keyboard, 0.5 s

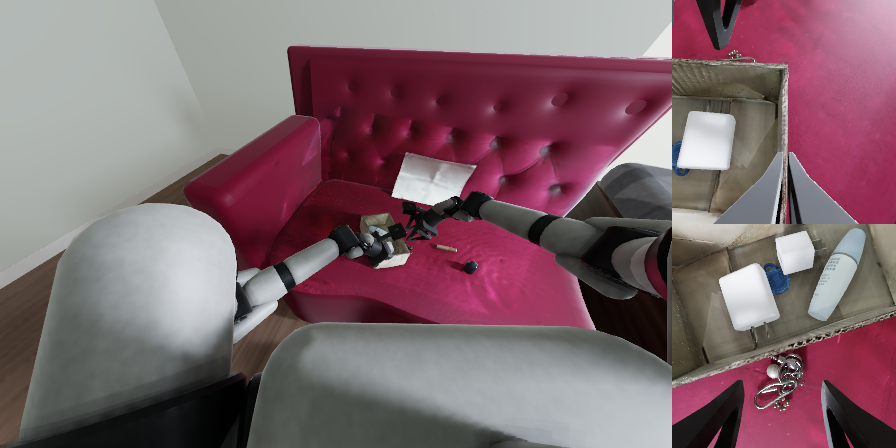R 270 555 483, -49 87 7, 15 1 99, 50. L 180 558 387, 69 71 16, 22 0 -98, 3. Base. Camera 634, 0 72 69, 100 0 0

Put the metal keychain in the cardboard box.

R> d9 f9 w1 i1 e2 j2 L> x3
